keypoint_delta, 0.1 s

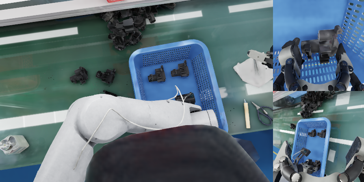R 359 687 256, -58 53 61, 80 52 30, 121. L 219 951 41, 17 99 2, 97 -17 18, 72. Camera 1007, 0 98 19, 100 0 0

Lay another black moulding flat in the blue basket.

R500500500500500500500500500 L501517498459507490539492505
